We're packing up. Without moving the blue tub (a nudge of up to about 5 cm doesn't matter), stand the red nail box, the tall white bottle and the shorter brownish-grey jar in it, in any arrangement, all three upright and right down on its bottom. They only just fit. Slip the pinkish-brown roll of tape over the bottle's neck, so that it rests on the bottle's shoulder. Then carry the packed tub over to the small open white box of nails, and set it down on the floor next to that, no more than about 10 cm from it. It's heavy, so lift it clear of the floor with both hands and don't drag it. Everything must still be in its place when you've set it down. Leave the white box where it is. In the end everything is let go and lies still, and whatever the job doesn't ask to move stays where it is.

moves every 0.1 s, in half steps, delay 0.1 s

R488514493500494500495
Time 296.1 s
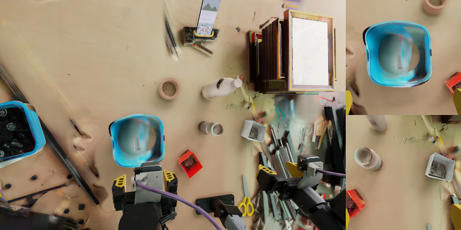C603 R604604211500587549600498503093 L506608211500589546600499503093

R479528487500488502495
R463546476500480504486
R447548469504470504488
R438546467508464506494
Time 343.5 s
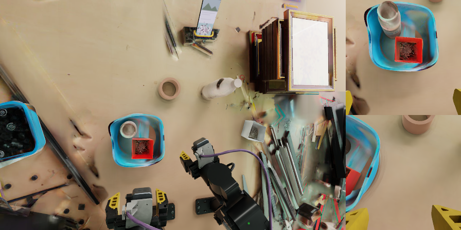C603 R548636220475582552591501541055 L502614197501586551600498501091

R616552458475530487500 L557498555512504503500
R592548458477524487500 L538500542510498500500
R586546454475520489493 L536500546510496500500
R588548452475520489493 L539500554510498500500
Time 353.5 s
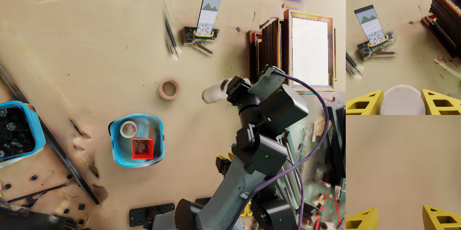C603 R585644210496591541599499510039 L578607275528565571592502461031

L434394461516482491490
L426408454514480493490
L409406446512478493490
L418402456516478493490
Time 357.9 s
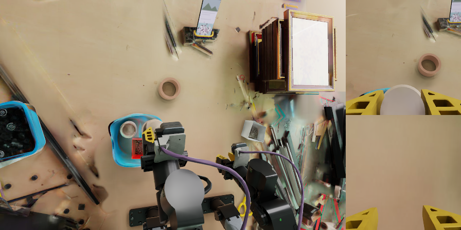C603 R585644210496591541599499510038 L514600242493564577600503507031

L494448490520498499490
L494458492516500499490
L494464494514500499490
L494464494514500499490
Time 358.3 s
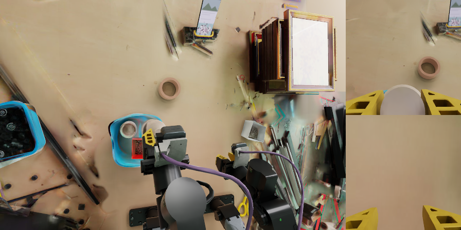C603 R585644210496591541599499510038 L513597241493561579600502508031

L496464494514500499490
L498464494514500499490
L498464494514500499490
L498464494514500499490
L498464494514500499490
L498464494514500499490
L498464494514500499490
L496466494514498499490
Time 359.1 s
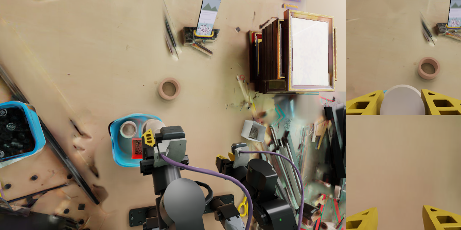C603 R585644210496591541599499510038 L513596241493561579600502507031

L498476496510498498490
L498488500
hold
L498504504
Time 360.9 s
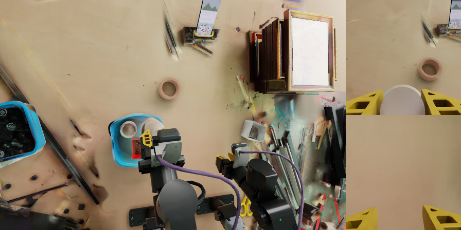C603 R585644210496591541599499510038 L512601240493558581600501508031

L498508500
L498510500
L498512500502500502490
L498512502
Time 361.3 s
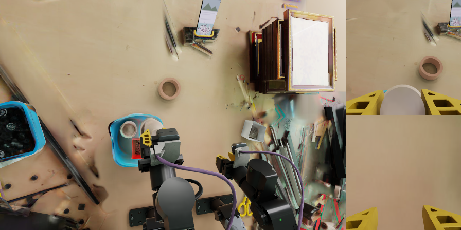C603 R585644210496591541599499510038 L512604240493558581600501508031

L496510502
L496510502
L496512500
L498512500
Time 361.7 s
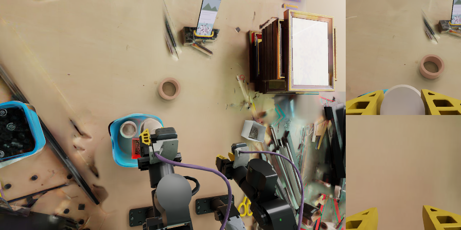C603 R585644210496591541599499510038 L512607240492559581600502508031

L500512500
L500510500
L498510500
L498510500
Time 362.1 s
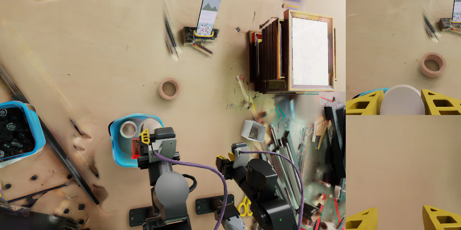C603 R585644210496591541599499510038 L512610240492559580600502508031

L498508500
L500508500
L500510500
L500512500
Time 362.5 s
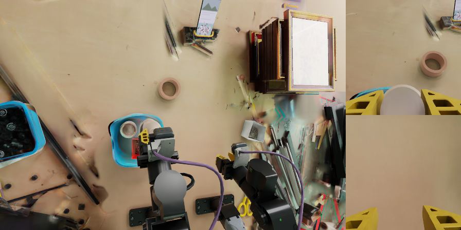C603 R585644210496591541599499510038 L512613240492559581600502508031

L500512500
L498512500
L498510500
L498510500
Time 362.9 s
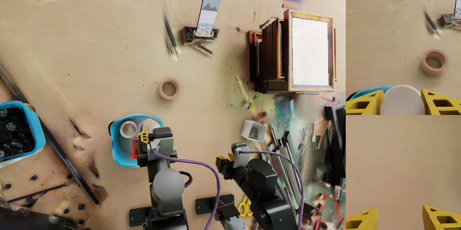C603 R585644210496591541599499510038 L512616240492559580600502508031

L500508500
L500510502
L500510500
L500508500
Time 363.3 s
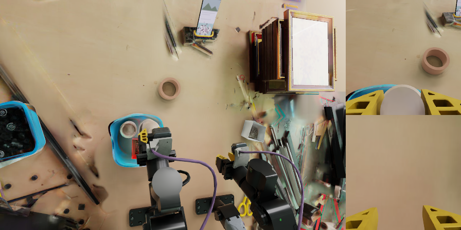C603 R585644210496591541599499510038 L512618240492559581600502508031

L500508500
L500508500
L498508500
L498510502
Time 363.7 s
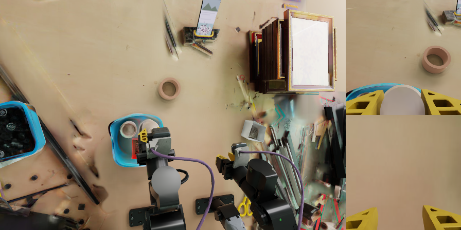C603 R585644210496591541599499510038 L512621239492559581600502508031

L498510502
L500508502
L500508502
L500514502
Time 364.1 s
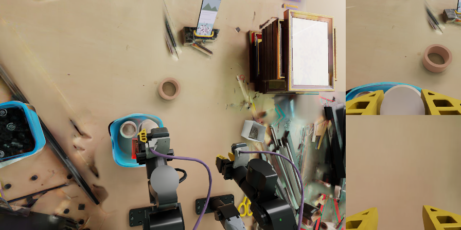C603 R585644210496591541599499510038 L511623239492558581600502508030

L500516504
L500522504
L500528504
L502532502
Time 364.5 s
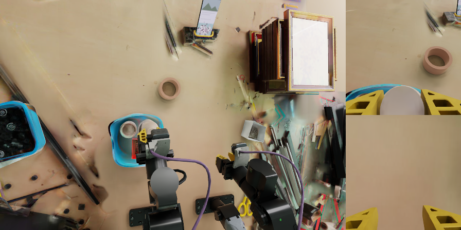C603 R585644210496591541599499510038 L511622239492556582600502508030

L502538500494500500490
L502546498492500500490
L502548498490500500490
L500500500500500500490
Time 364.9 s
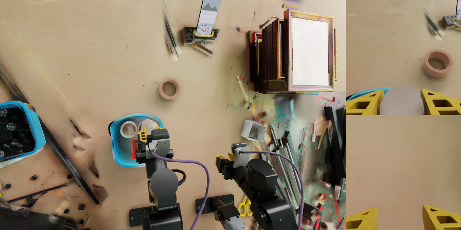C603 R585644210496591541599499510038 L511622240492553584600503508030

L500500500500500500490
hold
hold
L500502500498500500540
L500502500498500500540
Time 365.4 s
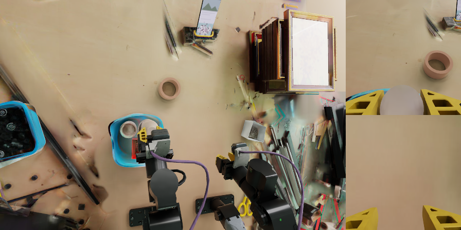C603 R585644210496591541599499510038 L511622240492552585600503508033

L500504498498500500540
L500514496494500500525
L500522494490500500520
L500526492488500499508
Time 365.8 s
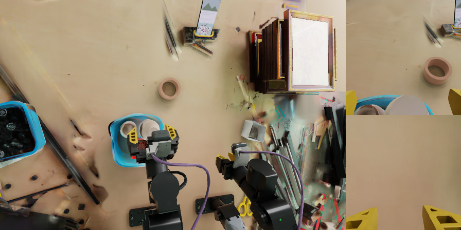C603 R585644210496591541599499510038 L511619241491548587600503508088

L500528492486500499500
L500528492486500499500
L500528492486500499500
L501520476486500499500
L504510460486500499500
L507494432486500499500
L510484412486500499500
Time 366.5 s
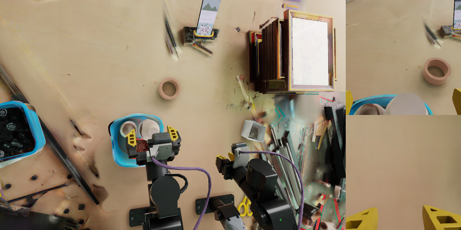C603 R585644210496591541599499510038 L511617239491547588600503508092

L517488433480498497500
L524498463472496497500
L538514510464494496500
L544528538458488496500
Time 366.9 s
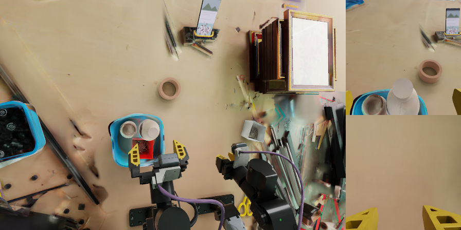C603 R585644210496591541599499510038 L514606232493544589600502506092

L542542550454484498500
L538550552454480498500
L536552548456478500500
L538552548458478500500
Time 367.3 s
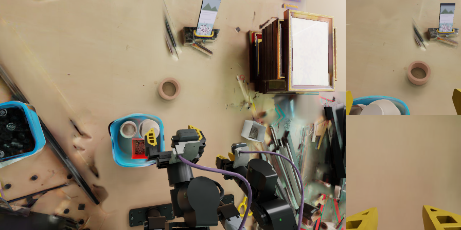C603 R585644210496591541599499510038 L524604243494555584600500507092

L523554527462480502500
L519568525464480502500
L521582525462480504500
L532590540462482504500
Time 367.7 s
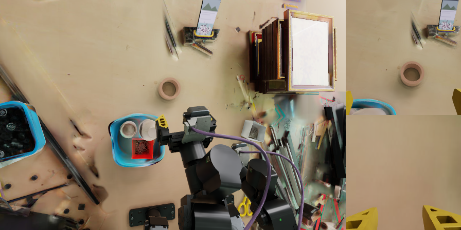C603 R585644210496591541599499510038 L530605252492562578599497512092

L525584525466484504500
L513596513468486506500
L508604506470486507500
L513614515472486507500
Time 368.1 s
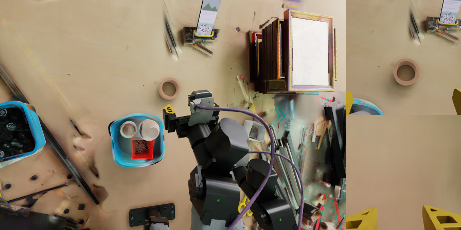C603 R585644210496591541599499510038 L535613258491569572599497516092

L512604511476488507500
L510608508480490507500
L504614504484490507500
L504634504482490509500
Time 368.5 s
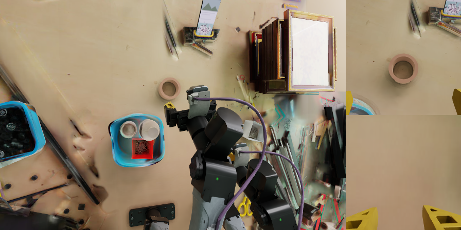C603 R585644210496591541599499510038 L538622261490572568598496518092

L504620502480492509500
L506620502482492509500
L504622502484492509500
L504632498484492509500
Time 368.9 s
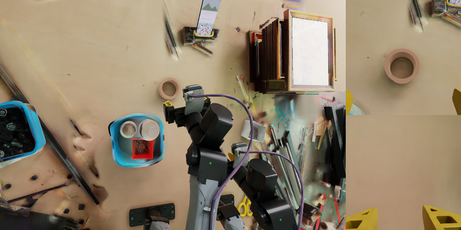C603 R585644210496591541599499510038 L539633263490574567598496519092

L500624496482494509500
L498614494484494509500
L498598492486494509500
L496596490486494509500
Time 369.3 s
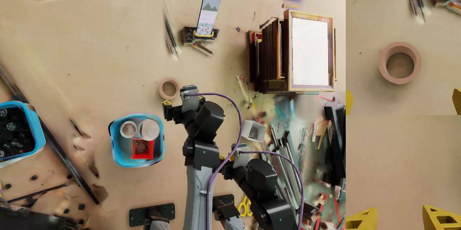C603 R585644210496591541599499510038 L540644265490575566598496519092

L497596486484494509500
L495592482484494509500
L495588480484494509500
L495578480484494509500
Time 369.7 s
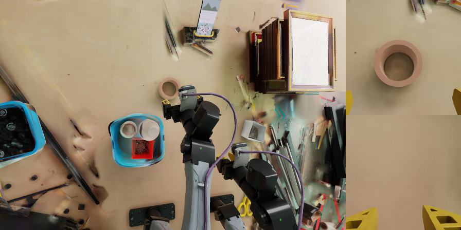C603 R585644210496591541599499510038 L540649266490574567598496519092

L495578480482494509500
L495580478481494511500
L493584476479494511500
L493588474479494511500
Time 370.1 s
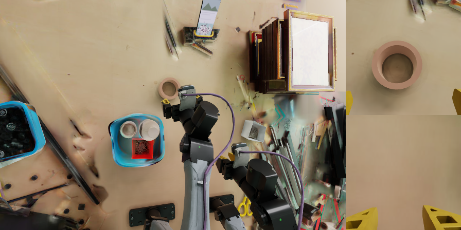C603 R585644210496591541599499510038 L541651267490573568598495520092

L493580474479494511500
L493574472479494511500
L493570474479494511500
L493568472479494511500
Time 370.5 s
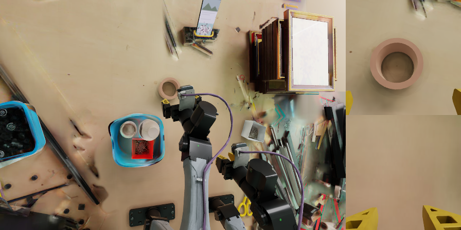C603 R585644210496591541599499510038 L541653267490573567598495520092

L493568472479494511500
L493568472479494511500
L491568472479494511500
L491568472479494511500
L491562474481496511500
L491550476484496509500
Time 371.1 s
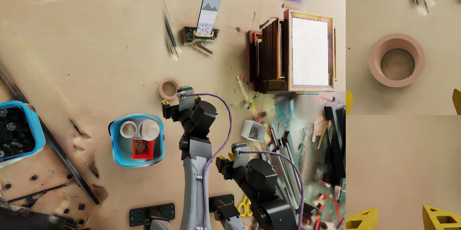C603 R585644210496591541599499510038 L541656266489575566598496520092

L491544478486496509500
L491544478486496509500
L491544478486496509500
L493544478486496509500
L493544480486496509500
L493538480486496507500
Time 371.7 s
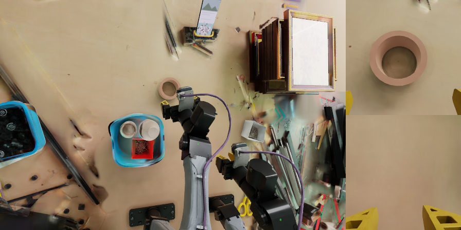C603 R585644210496591541599499510038 L541657266488575565598498521092

L493534482488496505500
L493530482488496505500
L493530482488496505500
L493530482488498505500
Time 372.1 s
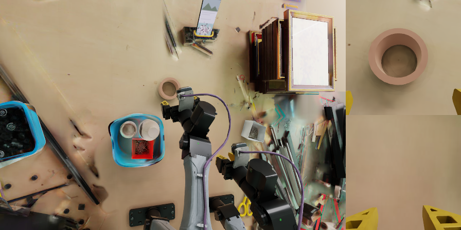C603 R585644210496591541599499510038 L541658266488575565598498521092

L493530482488498505500
L493530482488498505500
L493530482488498505500
L493530482488498505500
L493530482488498505500
L493530482488498505500
L495524486490498506500
L496514490494498504500
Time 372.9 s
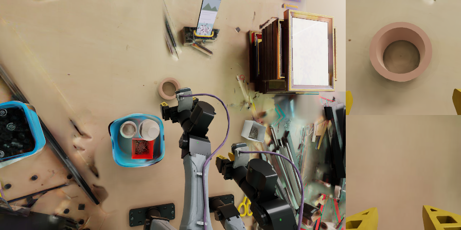C603 R585644210496591541599499510038 L540660264486577562598500522092

L498502496
hold
hold
hold
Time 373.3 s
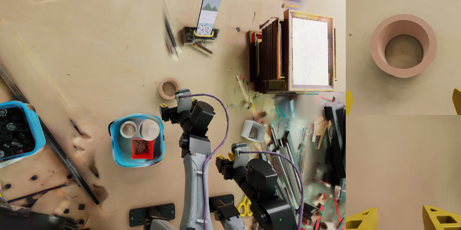C603 R585644210496591541599499510038 L540662263485578560597502522092

L500508504
L498522510
L495548522
L490568534
L490554534
L490536544508502498500
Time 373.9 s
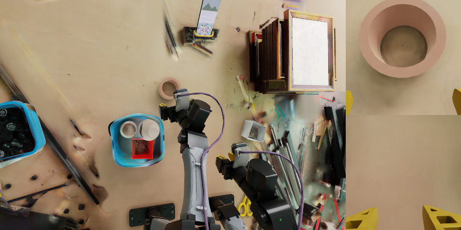C603 R585644210496591541599499510038 L540671264484581557597504522092

L485520557512502497500
L485502571512502497500
L486484581512504495500
L490472574512504495500
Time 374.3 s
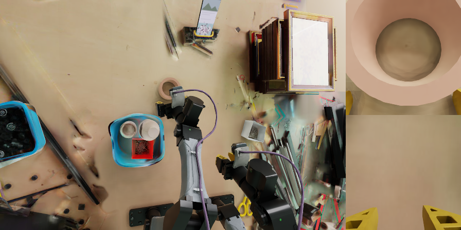C603 R585644210496591541599499510038 L537678268482581556597504524092

L495476556508506496500
L500480536506506496500
L501482526504506496500
L499484520502506496460
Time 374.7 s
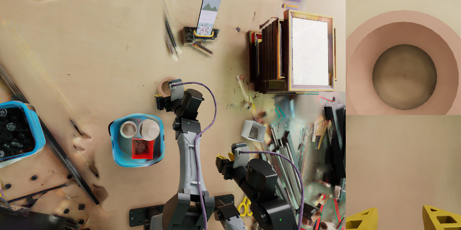C603 R585644210496591541599499510038 L536677275482579559597503525092

L499486520502506496460
L499484520504506496460
L499484520504506496460
L499484520504506496460
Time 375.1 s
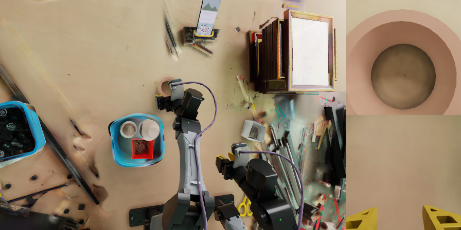C603 R585644210496591541599499510038 L536677275482579559597504525087

L499468520504506496490
L499452520504506496490
L497410514504506496490
L495368512506506494490
L492328506510508494490
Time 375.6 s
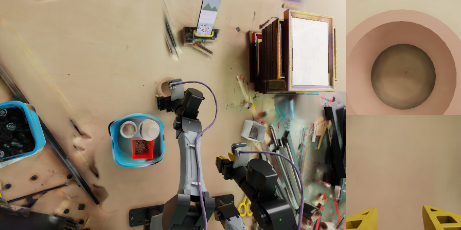C603 R585644210496591541599499510038 L536676274482581555597506524087

L492338510514508493490
L490322506516508493490
L488322497514508493490
L490358496510508494490
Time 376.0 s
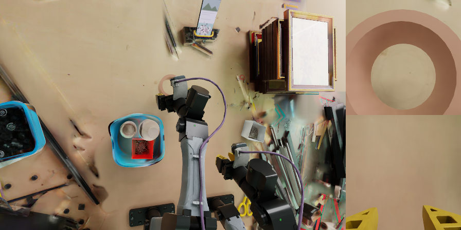C603 R585644210496591541599499510038 L535660273482581556597505523087

L489344487512508495490
L487332481512508495490
L491354488512508495490
L487336485514508493490
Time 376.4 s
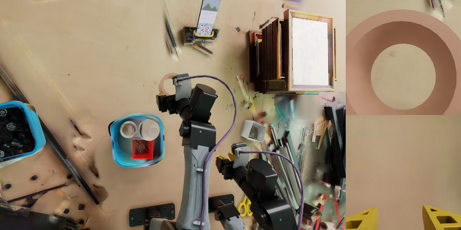C603 R585644210496591541599499510038 L534646271482581555597506523087

L485328475512510493490
L487358479510508494490
L483346471510508494490
L476350449508512494490
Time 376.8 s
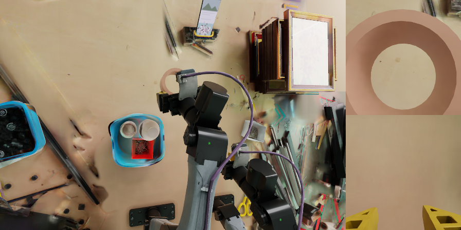C603 R585644210496591541599499510038 L532629270484580557597504522087

L465338434508514494490
L458366420508514494490
L456384408508514494490
L461400406508516494490
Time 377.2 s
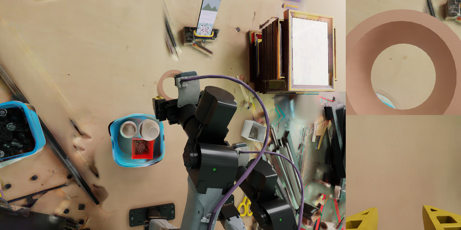C603 R585644210496591541599499510038 L526614263485581557598504520087

L463424406508518494490
L464446412508520496490
L468460418508520496490
L481458443512518495490
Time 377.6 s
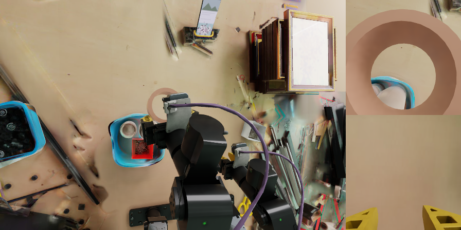C603 R585644210496591541599499510038 L519608249487582556598504517087

L488456457516516495490
L492460466516516495490
L491462470518516495490
L491458478520514495490
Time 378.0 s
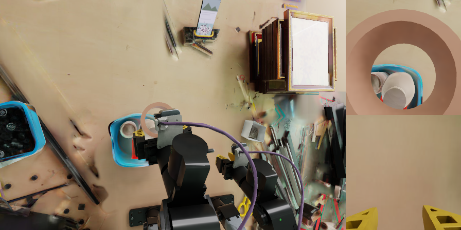C603 R585644210496591541599499510038 L515609240489584553599505513087

L495454484522512495490
L499452488524512495490
L502452494524512495490
L502456498522510495490
